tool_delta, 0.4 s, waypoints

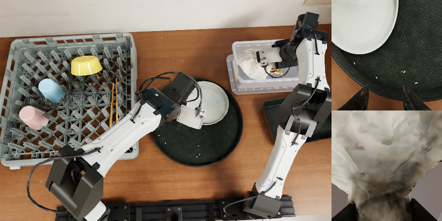R 425 805 531, 2 94 34, -16 -33 93, 46. L 26 744 289, 19 93 31, -31 36 -88, 32. Camera 881, -1 93 37, 100 1 0

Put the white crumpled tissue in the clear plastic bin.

R500486518504504500497 L534496532504508543500
